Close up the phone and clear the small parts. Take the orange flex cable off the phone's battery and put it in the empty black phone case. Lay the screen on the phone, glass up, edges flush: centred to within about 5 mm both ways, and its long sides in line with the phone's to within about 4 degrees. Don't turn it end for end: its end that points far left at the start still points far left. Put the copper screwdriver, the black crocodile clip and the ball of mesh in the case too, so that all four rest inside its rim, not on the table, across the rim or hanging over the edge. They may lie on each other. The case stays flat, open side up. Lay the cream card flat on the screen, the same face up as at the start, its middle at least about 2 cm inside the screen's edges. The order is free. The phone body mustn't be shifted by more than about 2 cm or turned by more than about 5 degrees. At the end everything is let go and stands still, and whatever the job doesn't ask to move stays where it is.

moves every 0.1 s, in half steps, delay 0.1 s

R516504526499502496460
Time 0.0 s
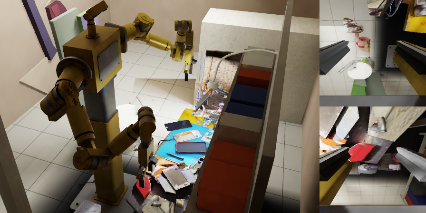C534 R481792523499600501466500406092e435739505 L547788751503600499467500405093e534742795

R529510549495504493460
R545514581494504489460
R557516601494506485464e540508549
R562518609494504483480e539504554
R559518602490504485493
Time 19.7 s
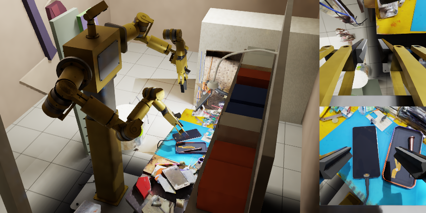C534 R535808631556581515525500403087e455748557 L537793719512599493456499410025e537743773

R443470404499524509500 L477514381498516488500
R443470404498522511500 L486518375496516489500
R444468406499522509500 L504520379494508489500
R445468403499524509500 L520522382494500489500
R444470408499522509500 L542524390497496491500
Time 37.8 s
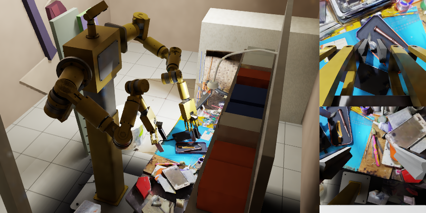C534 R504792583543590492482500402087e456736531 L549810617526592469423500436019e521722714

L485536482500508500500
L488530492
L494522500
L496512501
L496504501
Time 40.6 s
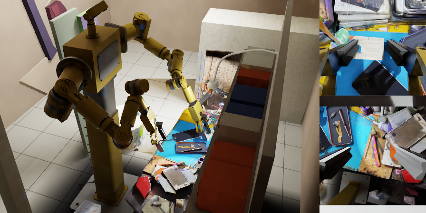C534 R504792583543590492482500402087e456736531 L570820636541589481458500409061e525729722

L500504500500498500500
L500502500
L499504498
L500504500
L498504501
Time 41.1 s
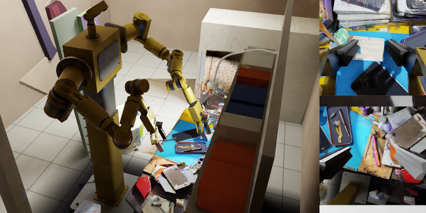C534 R504792583543590492482500402087e456736531 L570821636541589481459500409061e524730721

L500500500
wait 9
L500500500500500500487
L500500500500500500487
L500500500500500500490
L501500502500500500494
L499496503500500500494
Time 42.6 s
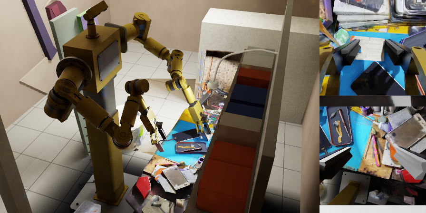C534 R504792583543590492482500402087e456736531 L570821636541589481459500409054e524730721

L500498500500500500494
L500500500500500500504
hold
L496476500
L492452501
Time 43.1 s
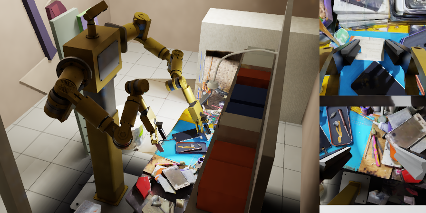C534 R504792583543590492482500402087e456736531 L569821637541589481459500409054e525729722

L458456496498522501500
L426470496498544501500
L412488503500550500500
L406498505500550500500
L419506505500544500500
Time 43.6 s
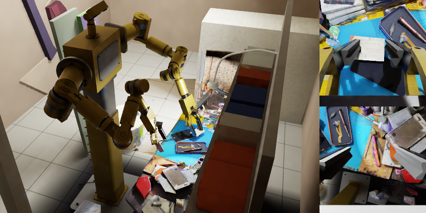C534 R504792583543590492482500402087e456736531 L552812636533589469432500426054e532728731

L433512504500540500500
L461520504500520500500
L487528505
L492524501
L496518501
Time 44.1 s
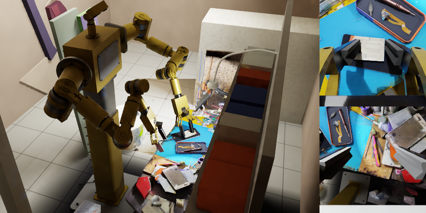C534 R504792583543590492482500402087e456736531 L540817636526589463418500443054e534732737

L498508501
hold
hold
hold
L500500500500500500514
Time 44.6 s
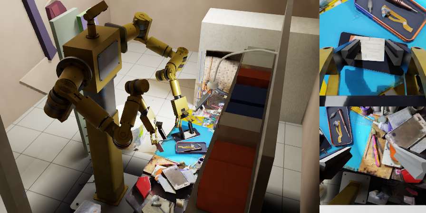C534 R504792583543590492482500402087e456736531 L540818636526589463418500443054e533733737

L500500500500500500510
L500498500500500500506
L500496500
L500472500
L501448502
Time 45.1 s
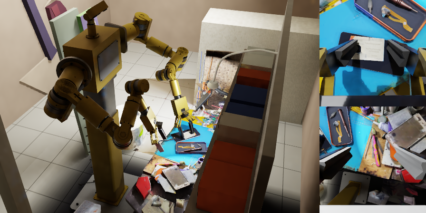C534 R504792583543590492482500402087e456736531 L539818637526589463418500443064e534732737

L499434530504494505500
L498432563507486508500
L498444582508480510500
L497460599511476513500
L496466604512476515500
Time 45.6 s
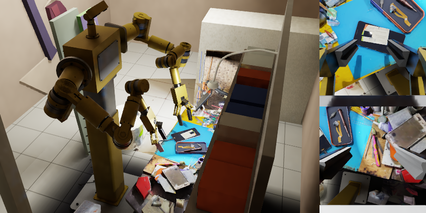C534 R504792583543590492482500402087e456736531 L537804652523594473426499433064e538725741

L498466603511476513500
L497468599511476513500e512496538
L498470592511478513500e511500536
L495478579510482509500
L498480565507486508500
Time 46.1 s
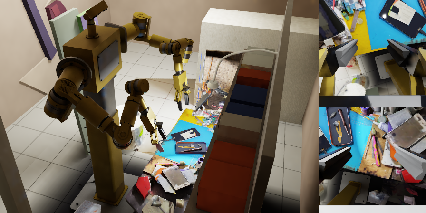C534 R504792583543590492482500402087e456736531 L536796679515598488442499418064e542722751

L498484546505490507500
L502488533503490503500
L500494517
L501498504
hold
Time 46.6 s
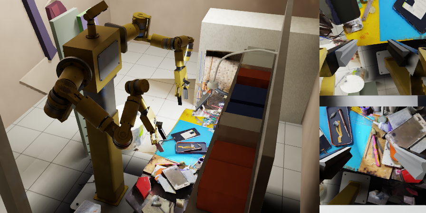C534 R504792583543590492482500402087e456736531 L535794689512599493449500414064e544720755

hold
hold
hold
hold
hold
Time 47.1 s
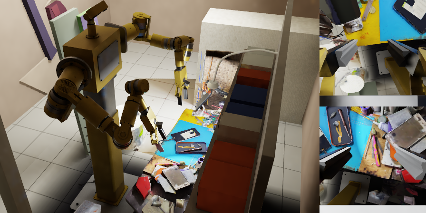C534 R504792583543590492482500402087e456736531 L535793689512599493449500414064e544720755

hold
hold
hold
hold
hold
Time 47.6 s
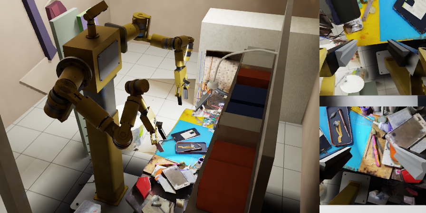C534 R504792583543590492482500402087e456736531 L535793689512599493449500414064e544720755

hold
hold
hold
hold
hold
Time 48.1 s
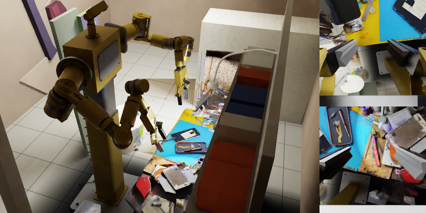C534 R504792583543590492482500402087e456736531 L535793689512599493449500414064e544720755

done
